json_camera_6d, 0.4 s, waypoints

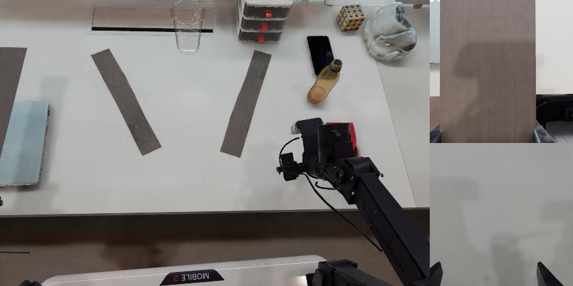R 210 42 861, -16 -6 99, 98 -16 15, 68. L -463 104 670, -10 -4 99, 100 1 10, 64. Camera 859, 7 -41 -91
{"right": {"position": [0.210, 0.042, 0.861], "rotation": [-0.149, -0.985, -0.087, 0.976, -0.161, 0.148], "gripper": 0.068}, "left": {"position": [-0.463, 0.104, 0.670], "rotation": [0.009, -0.999, -0.035, 0.995, 0.005, 0.098], "gripper": 0.064}}

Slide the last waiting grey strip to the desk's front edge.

{"right": {"position": [0.092, 0.016, 0.864], "rotation": [-0.222, -0.972, -0.073, 0.957, -0.231, 0.173], "gripper": 0.072}, "left": {"position": [-0.463, 0.104, 0.670], "rotation": [0.008, -0.999, -0.035, 0.995, 0.005, 0.098], "gripper": 0.050}}
